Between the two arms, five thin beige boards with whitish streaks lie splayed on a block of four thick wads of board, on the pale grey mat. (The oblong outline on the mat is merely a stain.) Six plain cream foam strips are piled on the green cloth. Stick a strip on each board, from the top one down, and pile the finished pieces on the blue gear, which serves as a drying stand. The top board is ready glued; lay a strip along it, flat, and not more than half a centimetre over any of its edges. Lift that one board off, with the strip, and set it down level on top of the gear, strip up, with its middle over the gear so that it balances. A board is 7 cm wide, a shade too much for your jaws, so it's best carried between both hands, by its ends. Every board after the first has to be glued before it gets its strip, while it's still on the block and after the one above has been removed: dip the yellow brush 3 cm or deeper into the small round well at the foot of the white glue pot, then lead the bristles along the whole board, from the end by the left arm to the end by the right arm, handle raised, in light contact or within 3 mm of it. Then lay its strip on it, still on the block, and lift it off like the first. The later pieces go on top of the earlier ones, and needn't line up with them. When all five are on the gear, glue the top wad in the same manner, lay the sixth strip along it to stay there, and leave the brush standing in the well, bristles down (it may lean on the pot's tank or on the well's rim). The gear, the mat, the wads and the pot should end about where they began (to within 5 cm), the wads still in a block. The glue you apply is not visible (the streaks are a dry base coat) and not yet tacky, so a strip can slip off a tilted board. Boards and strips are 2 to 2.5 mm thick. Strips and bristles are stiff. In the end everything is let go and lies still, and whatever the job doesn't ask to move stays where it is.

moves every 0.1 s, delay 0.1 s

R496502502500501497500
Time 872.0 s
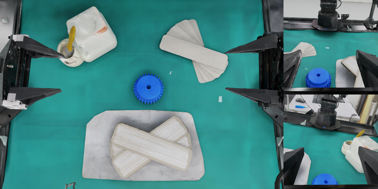C578 R539623287400504501500481598070 L453624285600506499499496400069

R492504504500502495500
R483507509499503489500
R476506514498505486500
R473510518497506483500
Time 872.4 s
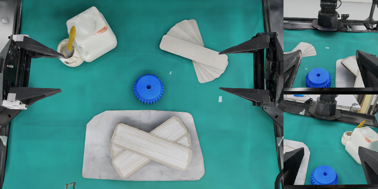C578 R535628289402518504500481598070 L453624285600506499499496400069

R472512519497507481500
R473513520496507481500
R474514522496507481500
R476516523496507481500
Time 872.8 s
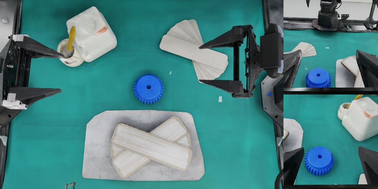C578 R526637296411544510503485599070 L453624285600506499499496400069

R478515524496507482500
R480517524496507482500
R482517524496507482500
R484518525495508482500
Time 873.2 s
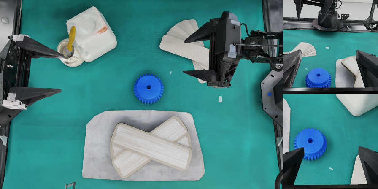C578 R520646303426566513508488599070 L453624285600506499499496400069

R486519526495508482500
R488519526494508482500
R490520526494508482500
R493520526494508483500
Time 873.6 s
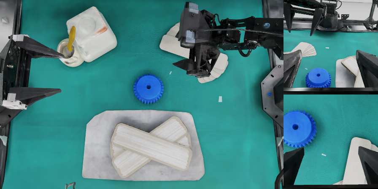C578 R516657312447584514514493599070 L453624285600506499499496400069

R494519525494508483500
R497519526494508483500
R498520526494508483500
R500518525494508484500
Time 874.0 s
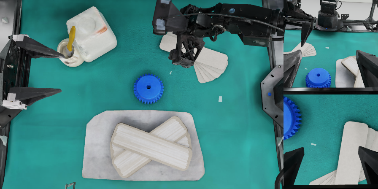C578 R516669320471595510521497598070 L453624285600506499499496400069

R501515522494508486500
R501508517496506490500
R501503514497505493500
R500501512498504495500
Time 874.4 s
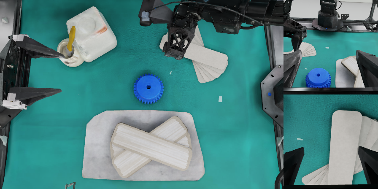C578 R518677326489599504528499596070 L453624285600506499499496400069

R500500511498504495500
R499497510499504497500
R499496509499503498500
R498493508500502499500
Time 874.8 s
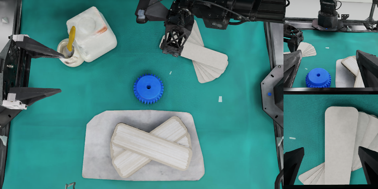C578 R520681328498600501531500595070 L453624285600506499499496400069

R498493508500502499500
R498494508499502499500
R498494508499503499500
R498491507
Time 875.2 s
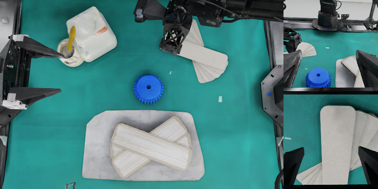C578 R520683330503600499533500595070 L453624285600506499499496400069

R497489504
R495487504501501503500
R495487504501501503500
R496487503501501503500
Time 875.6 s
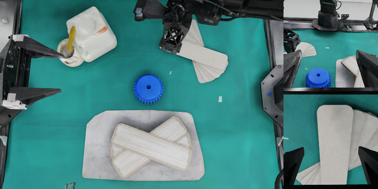C578 R521683330504600498533501594070 L453624285600506499499496400069

R496489503501501503500
R497491502
R497492501
R498493501
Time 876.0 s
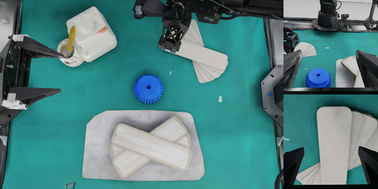C578 R520682331502600498534501594070 L453624285600506499499496400069

R499496501
hold
hold
hold
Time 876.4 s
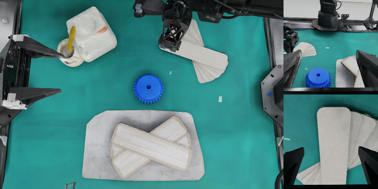C578 R520681331501600499534501594070 L453624285600506499499496400069

hold
R502503499
R504508499
R511518497
R518528494
R516523495
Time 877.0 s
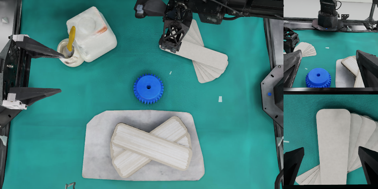C578 R521684331499600500534501594070 L453624285600506499499496400069

R514522495
R512522496
R511520496500499498500
R510521496499499497500
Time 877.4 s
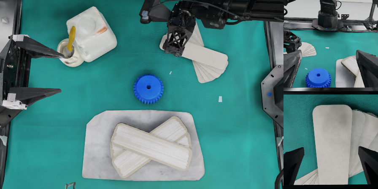C578 R523689330498600500535500594070 L453624285600506499499496400069

R509521496499499497500
R509521496498499496500
R509522496498499496500
R509522495498498496500
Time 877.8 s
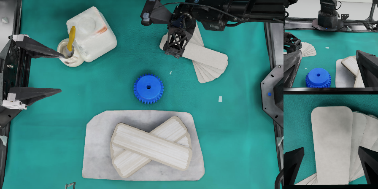C578 R523691330497600501535500594070 L453624285600506499499496400069

R510523496498499496500
R510520496498499496500
R509519496498499495500
R510518496498499495500
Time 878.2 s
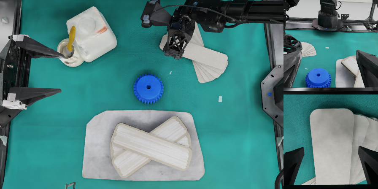C578 R523694330497600501534500594070 L453624285600506499499496400069

R509516496498499496500
R508515496499499496500
R508514496499499496500
R509514495498499496500
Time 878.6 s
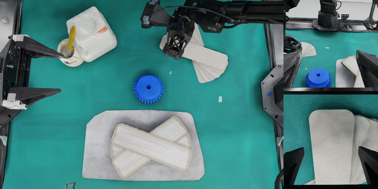C578 R523695330497600501534500594070 L453624285600506499499496400069

R509513495498499496500
R509513495498499496500
R507510496499499497500
R504506497
